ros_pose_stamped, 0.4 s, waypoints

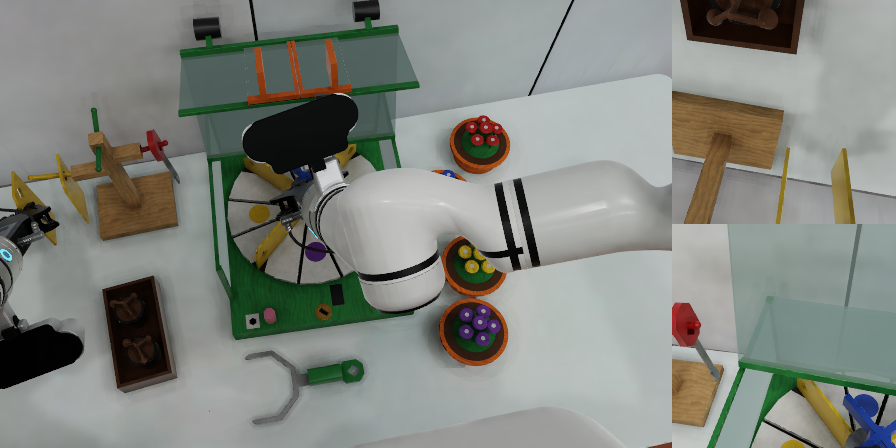R 457 5 127, 60 13 -79, 21 -98 1, 0. L 502 327 100, 73 5 -68, -15 98 -10, 3. Camera 103 35 782, 42 -8 -90, -19 -98 0
right_pose: {position: {x: 0.4569, y: 0.0050, z: 0.1272}, orientation: {x: -0.940, y: -0.102, z: -0.324, w: 0.032}}
right_gripper: {position: 0.0000}
left_pose: {position: {x: 0.5024, y: 0.3268, z: 0.1000}, orientation: {x: -0.090, y: 0.912, z: -0.014, w: 0.401}}
left_gripper: {position: 0.0028}

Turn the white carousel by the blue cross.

right_pose: {position: {x: 0.4565, y: 0.0059, z: 0.1271}, orientation: {x: -0.940, y: -0.103, z: -0.323, w: 0.034}}
left_pose: {position: {x: 0.5106, y: 0.3265, z: 0.1022}, orientation: {x: -0.038, y: 0.908, z: 0.002, w: 0.417}}
left_gripper: {position: 0.0000}
